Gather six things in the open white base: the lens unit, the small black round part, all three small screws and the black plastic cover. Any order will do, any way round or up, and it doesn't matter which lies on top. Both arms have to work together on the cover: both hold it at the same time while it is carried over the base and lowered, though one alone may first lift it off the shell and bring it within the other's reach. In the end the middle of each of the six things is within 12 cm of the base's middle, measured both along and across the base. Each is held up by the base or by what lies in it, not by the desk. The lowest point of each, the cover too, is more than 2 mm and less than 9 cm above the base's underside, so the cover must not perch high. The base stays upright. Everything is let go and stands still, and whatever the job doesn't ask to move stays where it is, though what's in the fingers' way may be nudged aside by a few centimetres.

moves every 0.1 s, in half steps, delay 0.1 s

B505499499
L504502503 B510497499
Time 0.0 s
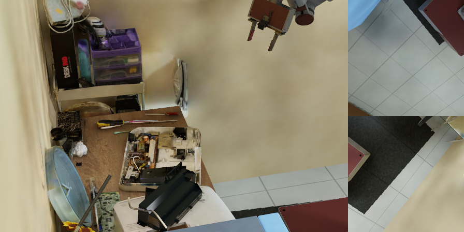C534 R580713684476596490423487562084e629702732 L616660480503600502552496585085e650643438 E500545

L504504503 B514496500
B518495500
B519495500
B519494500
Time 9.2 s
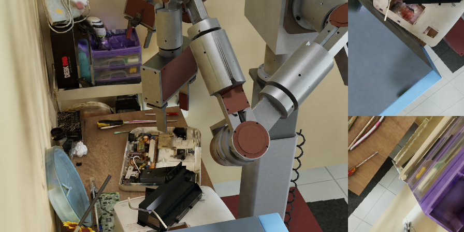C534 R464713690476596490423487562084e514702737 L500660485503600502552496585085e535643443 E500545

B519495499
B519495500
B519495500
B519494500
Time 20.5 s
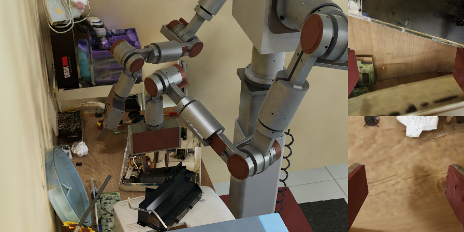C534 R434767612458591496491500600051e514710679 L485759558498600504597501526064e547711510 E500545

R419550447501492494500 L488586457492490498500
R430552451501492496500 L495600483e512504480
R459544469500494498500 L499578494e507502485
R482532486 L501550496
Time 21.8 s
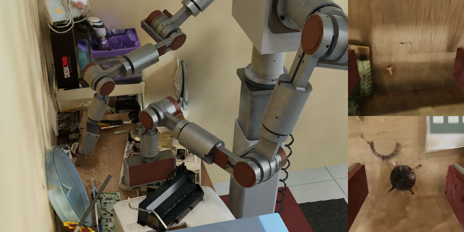C534 R417783601463593494484500599049e500695664 L483782549499600499595502532054e550712504 E500545

R497518493 L498514502500500500478
R499518496 L498514502500500500493
R500512498 L498514502
R500506498 L498514502
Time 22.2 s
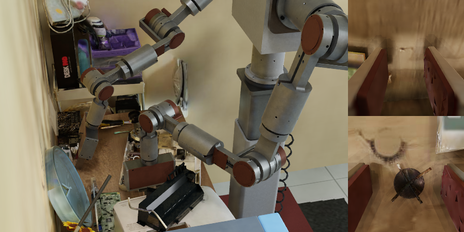C534 R416786600463593494484500599045e499693661 L482785549499600499595502532023e550712505 E500545

L498514502
L500516500
L498508500
L494500499
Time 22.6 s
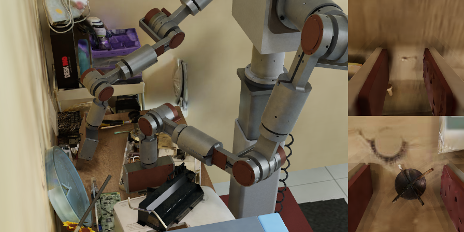C534 R416787600463593494484500599045e499692660 L482788550499600498595502532023e549712505 E500545

L492500498
L492500498
L492500500
L492502500
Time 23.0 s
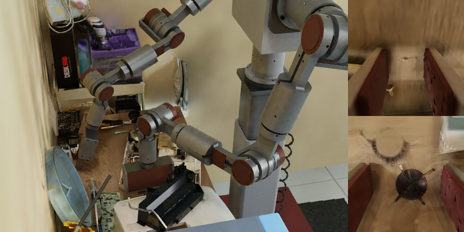C534 R416787599463593494484500599044e498692660 L482788550500600498595501531023e549712505 E500545

L495502495
L498504489
L500502488
Re496504509 L503502478
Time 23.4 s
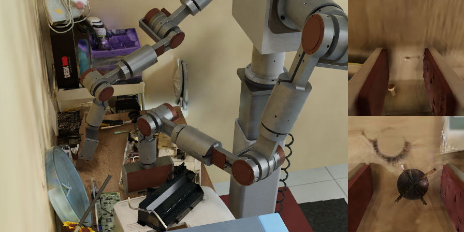C534 R416787599463593494484500599044e498692660 L481788549499600499595501532023e549712505 E500545

Re496504509 L507500485
L505504487
R500500502500500500460 L504504493500500500478
R500500502500500500460 L500500498500500500478
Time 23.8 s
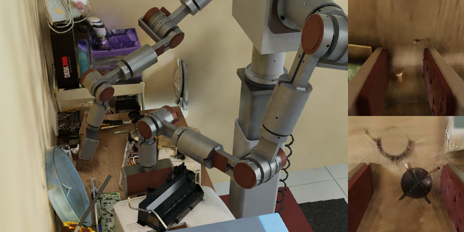C534 R417787599463593494484500599034e498692661 L481788546499600499595502531014e550712503 E500545

R500500500500500500476 L498500500500498500495
R500500498500500500479 L501502496
R500500500500500500479
R500498502500500500479
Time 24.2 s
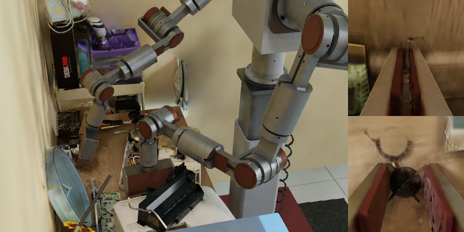C534 R417787599463593494484500599022e498692661 L482788546499600499595501532003e550712502 E500545

R500488500 L499490504
R500478500 L496482509
R500464500 L496466509
R500454502 L498450508
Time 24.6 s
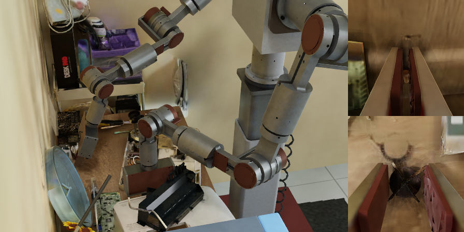C534 R416783598463593494484500599022e498693662 L482786547499600498595501532003e550712503 E500545

R500462502 L499458504
R500474502 L498470502
R500486500 L500486500
hold
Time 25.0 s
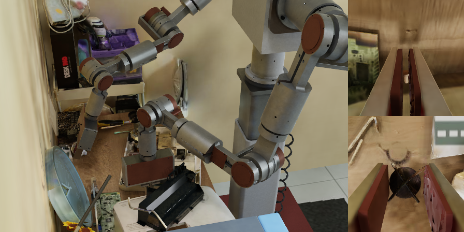C534 R416776599463593494484500599022e498694664 L482778547499600498595501533003e549712503 E500545

hold
hold
R502480502 L500478502
R502458502 L500458502
R517428508498500498490 L502434509502502500498
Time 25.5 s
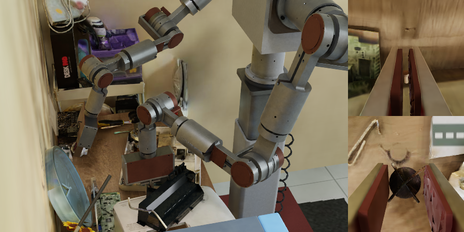C534 R417773599463593494484500599022e498695666 L482775547499600498595501533003e548711503 E500545

R534406513499500496490 L505416517504504501498
R568426528502498490490 L514446550508510502498
R598448539503498486490 L522482582512516502498
R613476544503498484490 L529508606514522503498
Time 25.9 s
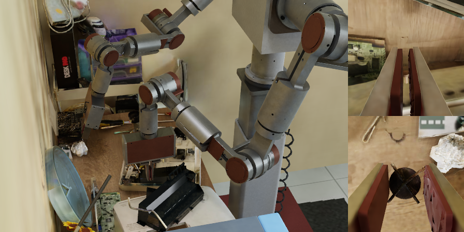C534 R428756603468595494483500599022e500699672 L483761555498600503596501528003e546710506 E500545

R619494545504496482490e536540544 L535524618516524503498
R624504550504498482490e538538545 L535534616518522502498
R621502548503498484490 L534540611516522501498
R623504548504496482490 L525564579510516502498
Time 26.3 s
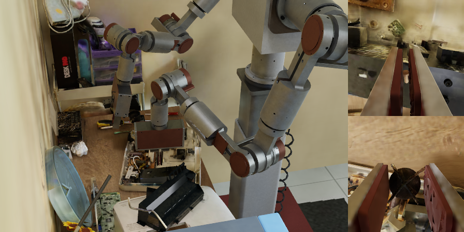C534 R454753612481598495482501598022e508708680 L490767580497599515599501511003e549712514 E500545

R623502546504496482490 L515584548508508502498
R621512546504498482490 L508572520
R619522545504498482490 L503552505
R596558538503498486490 L500524500e517506518
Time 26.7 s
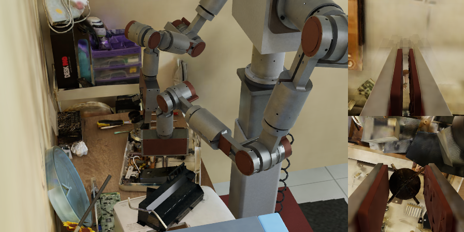C534 R480755622494600498480501598022e520715687 L493782589498598520600501504003e553714518 E500545

R574592530502498490490 L500504500e516506520
R543606517501500494490
R517612508
R505584503
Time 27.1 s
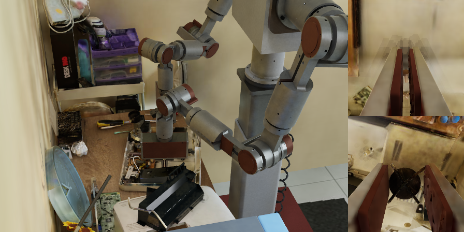C534 R493774627500600498479502598022e532720695 L492784589498598520600502504003e555715520 E500545

R504554503
R500526500500498500519 L500500498498500500518
R500504500500500498519 L500500500500500500518e506502509
R500498500500500500510 L500500500500500500506e507502507
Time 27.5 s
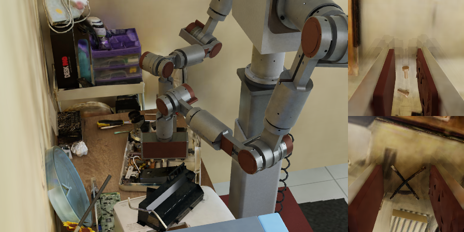C534 R494784628500600499479501598035e535721697 L492784589498598520600502504017e555715520 E500545

hold
hold
hold
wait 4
R499488504500512498530 L502482500500502500500
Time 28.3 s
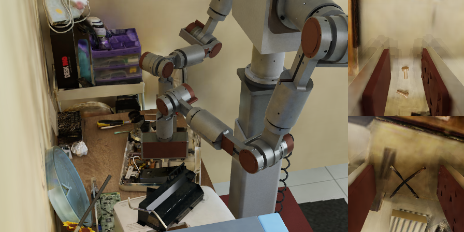C534 R494784628500600499479501598040e535721697 L492784589498598520600501504020e555715521 E500545

R498476508498524498530 L502462498
R496458511497538495511 L512432492497518504516
R495442515495552495500 L526410485495532505516
R492432517493562494500 L540414474493550507500
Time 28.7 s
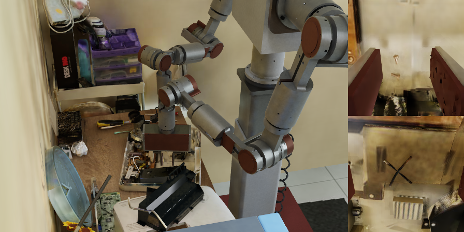C534 R493778630502600497502503600070e537721696 L496774588499598519600502495034e554715519 E500545

R494426519493568493500 L554422464490568510500
R494424519493568493500 L559440461490570510500e498500469
R494422519493568493500 L559454459490572510500e507504475
R494422521493570493500 L561460462490572510500
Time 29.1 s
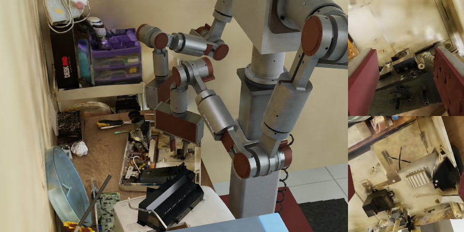C534 R491761634504599490552506585070e541720691 L506757581499599512584507446036e552714513 E500545

R492422519491570492500 L561464462490572510500
R492424519491568494500 L561472462490570510500e596536550
R492424519493570494500 L565478464490570510500e621536566
R494430517495562493500 L562502468490564508500
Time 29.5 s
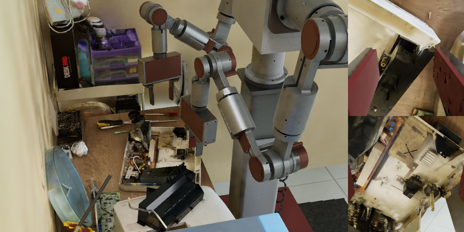C534 R489744638501599483589506544070e543718682 L519750572496600504539505408036e564718516 E500545

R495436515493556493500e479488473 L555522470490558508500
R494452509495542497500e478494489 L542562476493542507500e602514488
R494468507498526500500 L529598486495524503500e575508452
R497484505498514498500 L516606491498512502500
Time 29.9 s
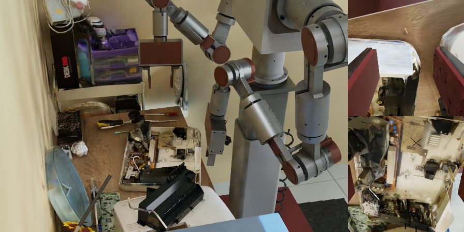C534 R488732641498598480600503508070e541716676 L529759567491600501500501400036e586723518 E500545

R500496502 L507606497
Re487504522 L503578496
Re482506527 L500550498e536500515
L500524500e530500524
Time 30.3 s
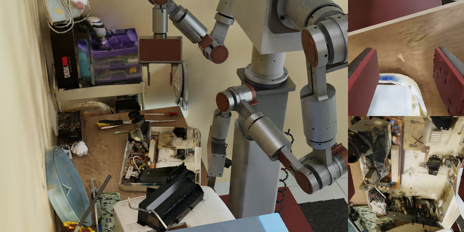C534 R488731642498598478600503503070e539716677 L530778566490600500497500400036e593723511 E500545

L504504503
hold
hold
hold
